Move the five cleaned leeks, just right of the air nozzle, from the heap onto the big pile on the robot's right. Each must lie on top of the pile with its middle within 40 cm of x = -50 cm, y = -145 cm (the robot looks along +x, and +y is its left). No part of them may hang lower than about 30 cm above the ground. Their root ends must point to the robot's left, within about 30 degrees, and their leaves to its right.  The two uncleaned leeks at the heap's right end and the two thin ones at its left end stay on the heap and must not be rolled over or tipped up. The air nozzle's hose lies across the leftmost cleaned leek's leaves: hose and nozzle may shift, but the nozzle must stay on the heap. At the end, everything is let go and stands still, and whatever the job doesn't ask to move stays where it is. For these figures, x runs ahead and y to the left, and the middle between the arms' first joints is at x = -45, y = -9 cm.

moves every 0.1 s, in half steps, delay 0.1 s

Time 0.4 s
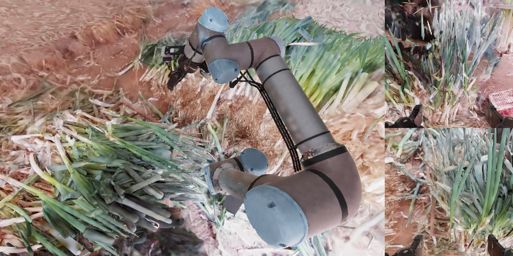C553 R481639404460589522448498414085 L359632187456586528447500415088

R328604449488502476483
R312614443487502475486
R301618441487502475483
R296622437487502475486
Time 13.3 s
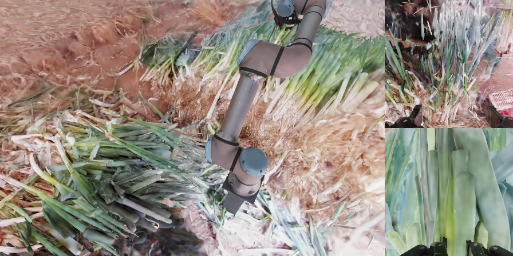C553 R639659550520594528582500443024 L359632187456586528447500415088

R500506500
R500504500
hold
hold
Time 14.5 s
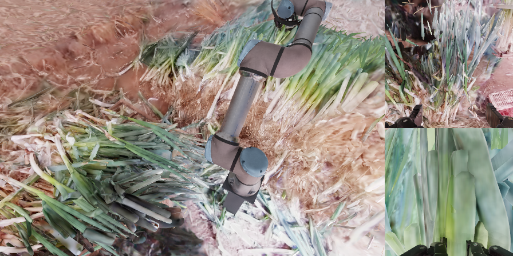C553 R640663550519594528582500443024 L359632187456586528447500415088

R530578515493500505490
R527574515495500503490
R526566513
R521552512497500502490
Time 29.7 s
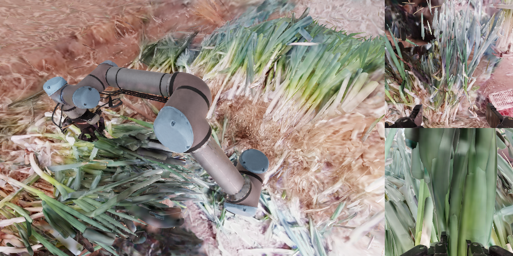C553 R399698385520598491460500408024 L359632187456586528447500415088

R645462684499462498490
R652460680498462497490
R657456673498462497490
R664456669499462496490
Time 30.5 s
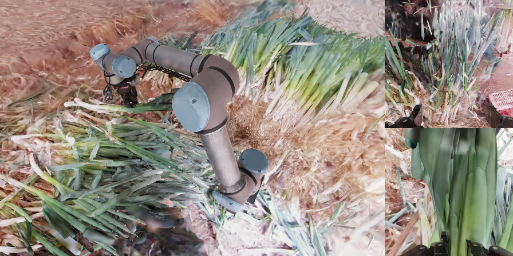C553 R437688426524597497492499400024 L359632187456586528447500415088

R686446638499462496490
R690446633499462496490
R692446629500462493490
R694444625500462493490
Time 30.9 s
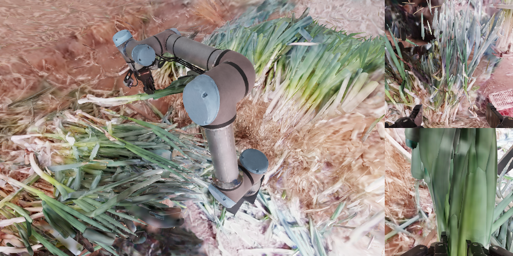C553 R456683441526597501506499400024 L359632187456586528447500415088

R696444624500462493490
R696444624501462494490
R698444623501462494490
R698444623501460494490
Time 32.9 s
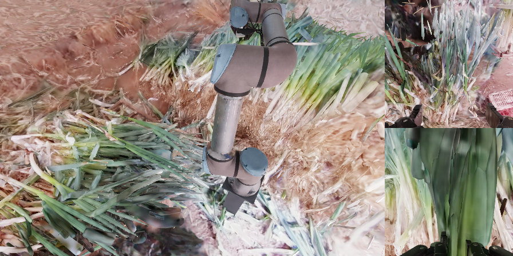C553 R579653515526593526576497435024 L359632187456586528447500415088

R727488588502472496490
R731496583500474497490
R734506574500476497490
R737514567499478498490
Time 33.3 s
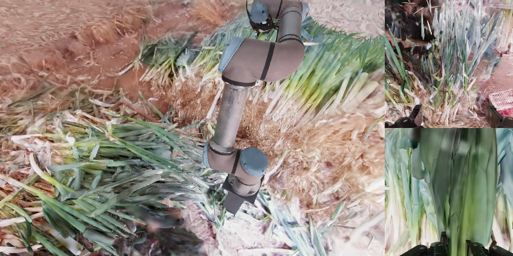C553 R602652525524593529582497443024 L359632187456586528447500415088

R734520559499480498490
R727524554499482498490
R712530550499484498490
R699538544497486500490
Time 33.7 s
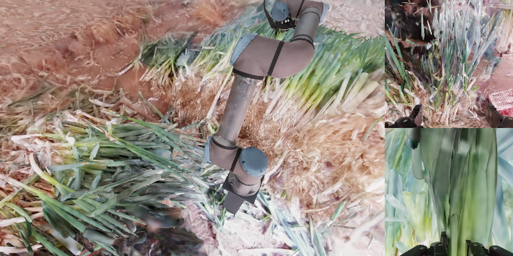C553 R633654533522593531587496451024 L359632187456586528447500415088

R671554539496488501490
R647568536494490502490
R617578531494494502490
R593586528494496502490
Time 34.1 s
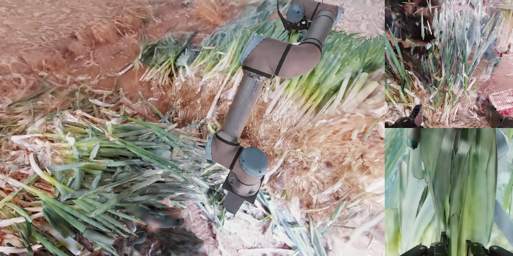C553 R653661538520593530590495456024 L359632187456586528447500415088

R566582522494498502490
R550576519
R536560514
R526546509497500502490
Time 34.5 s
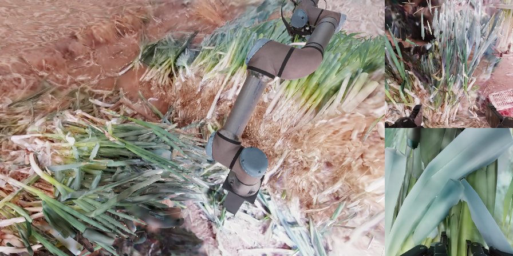C553 R660671541519594528590495457024 L359632187456586528447500415088

R518530505
R512518504
R508510501
R506504501
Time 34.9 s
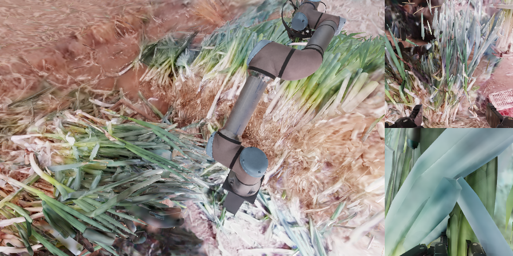C553 R662674542518595527590495457024 L359632187456586528447500415088

R504502499
hold
hold
hold
R501498502500500500519
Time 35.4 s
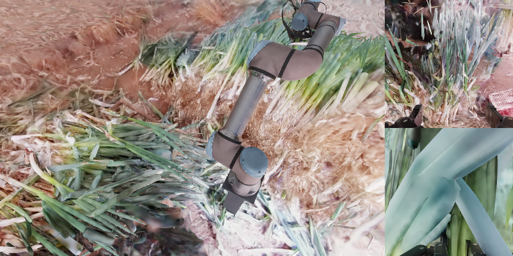C553 R662675542518595527590495457024 L359632187456586528447500415088

R500498500500500500519
R500498500500500500519
R500498500500500500519
R500498500500500500517
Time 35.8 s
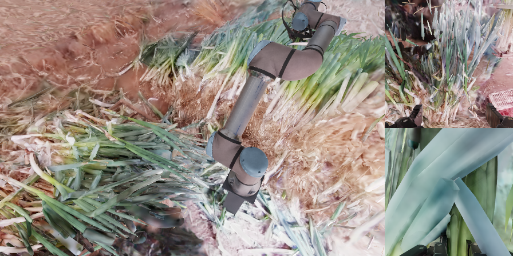C553 R663674542518595527590495457042 L359632187456586528447500415088

hold
hold
hold
hold
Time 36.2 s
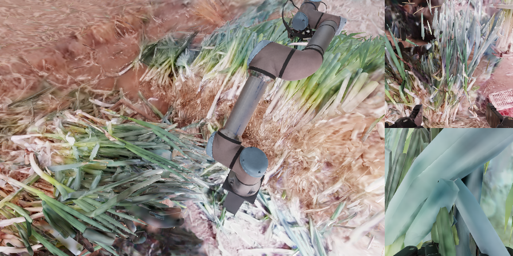C553 R663674542518595527590495457043 L359632187456586528447500415088

hold
R495490496
R492478491502500499500
R481446479505500497500
R473416468509500496500
R457382452511500495500
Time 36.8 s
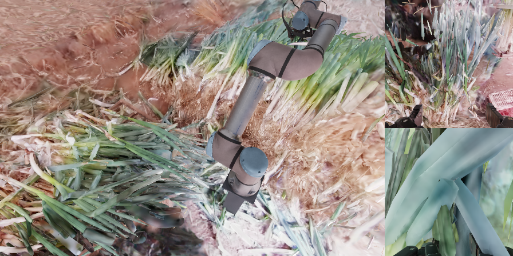C553 R661670540519594528590495457043 L359632187456586528447500415088

R444356441513500494500
R424360426513504494500
R406372417511508495500
R378408405507512500500
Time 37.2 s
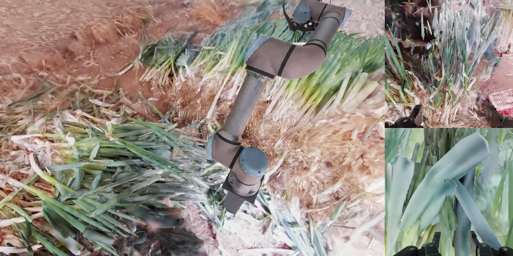C553 R655654533521592532589495455043 L359632187456586528447500415088

R356440395504518502500
R335476386501522504507
R319500377497526507507
R309518372496528508507
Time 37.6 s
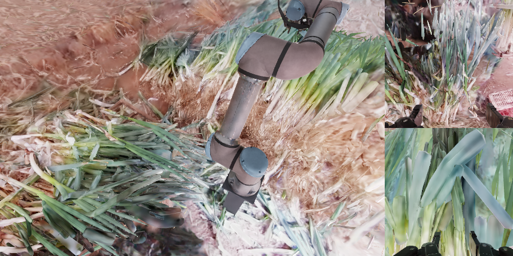C553 R637648520523592532586497449043 L359632187456586528447500415088

R301528368496530508507
R300532366496530508500
R299534365496530508500
R299534365496530508500
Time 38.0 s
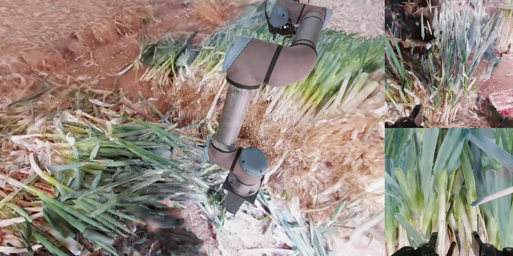C553 R614651505523593527579498438050 L359632187456586528447500415088

R298536363496532508500
R298536363494532509500
R298536363495532511500
R298536363497532509500
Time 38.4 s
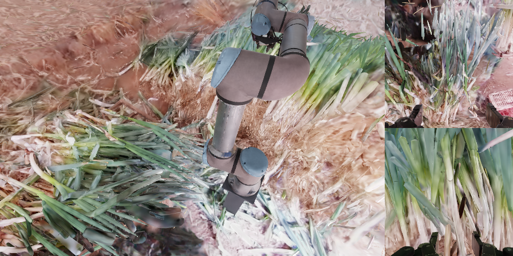C553 R589655489523595522570500428050 L359632187456586528447500415088

R299536365497532509500
R300536364497532509500
R300536364498530511500
R299536362498530511500
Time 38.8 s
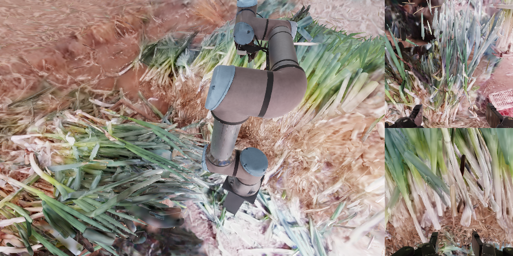C553 R565659473521596518559502420050 L359632187456586528447500415088

R299536362498530511500
R299536362500532510500
R300536364500532510500
R300536364500532510500
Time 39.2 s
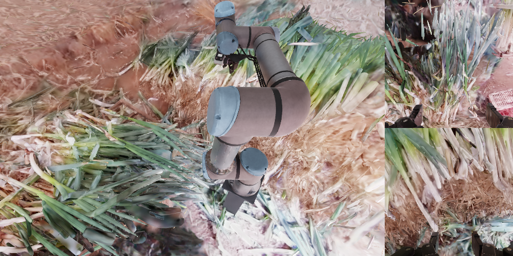C553 R541663457519597515548504412050 L359632187456586528447500415088

R302536362500532510500
R302536362500532510500
R301536361500532510500
R301536361500532510500
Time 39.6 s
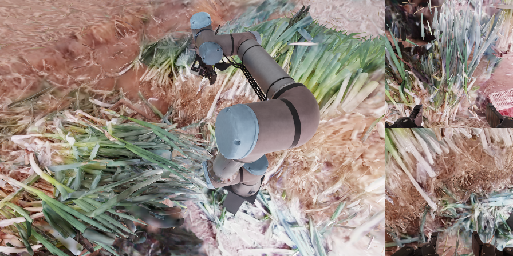C553 R517667441517598513536506407050 L359632187456586528447500415088

R301536361502532510500
R301538361502532510500
R301538361502532510500
R299536362502532510500
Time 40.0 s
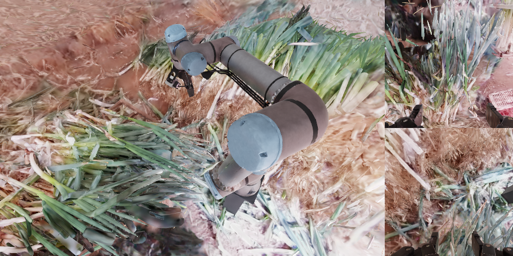C553 R495671427514598511524508403050 L359632187456586528447500415088

R300534364502532510500
R299534365502532510500
R300534364504532509500
R299534362504532509500
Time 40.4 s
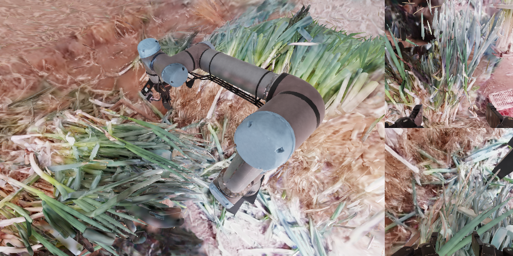C553 R468676409511599510509510401050 L359632187456586528447500415088

R299534362504532509500
R299536362505532511500
R299536362505532511500
R299536362507532510500
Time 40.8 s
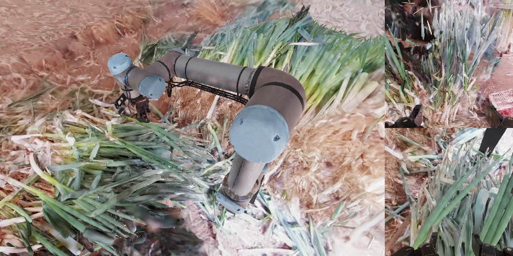C553 R447680395509599511496511401050 L359632187456586528447500415088

R299536362507532510500
R299536362507532510500
R299536362507532510500
R299536362506532508500
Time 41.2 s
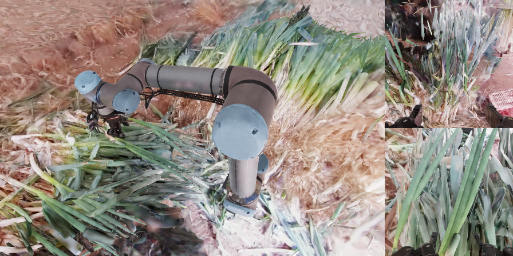C553 R420684377506599513481514403050 L359632187456586528447500415088

R299538362506532508500
R301542361507532507500
R301546361507532507500
R304554361506530505500
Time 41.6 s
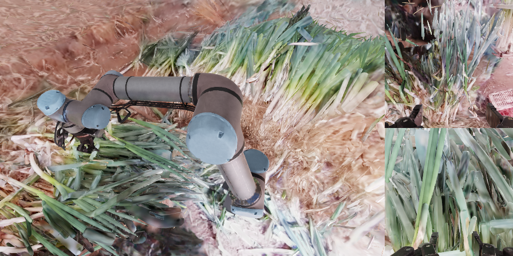C553 R395689361505599515467515407050 L359632187456586528447500415088

R306560362506530505500
R318566368505526504500
R330570375504524502500
R356566391504518502500
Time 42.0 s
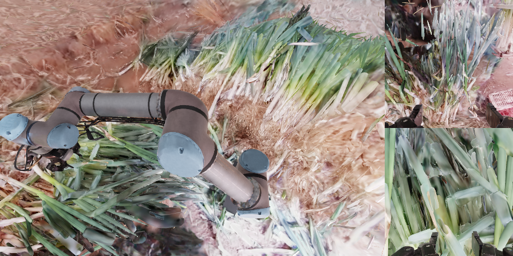C553 R372696346505599516456517412050 L359632187456586528447500415088

R376562406501514502500
R408550427501510502500
R431540443501508502500
R457528462
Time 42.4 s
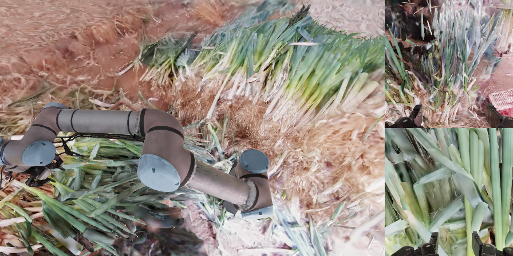C553 R358703335505598517450517415050 L359632187456586528447500415088

R476518476
R487510485
R493506490
R497502492
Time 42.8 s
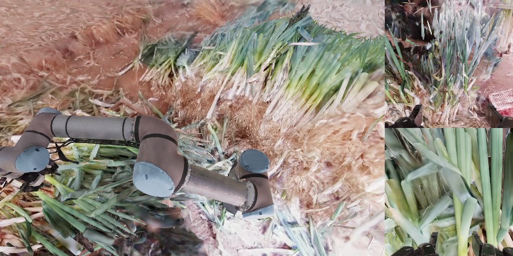C553 R355705333505598517449517416050 L359632187456586528447500415088

R499502496
hold
hold
hold
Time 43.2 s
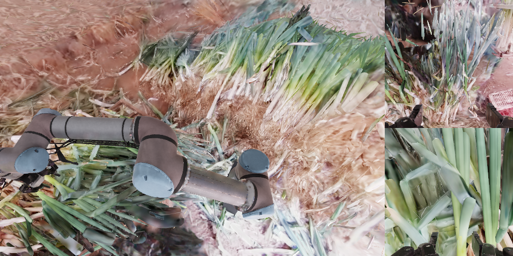C553 R355705332505598517449517416050 L359632187456586528447500415088

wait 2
R500512500499500498500
R498524501498500497500
R496554501495500493500
R494582502493500490500
R493596505492500489500
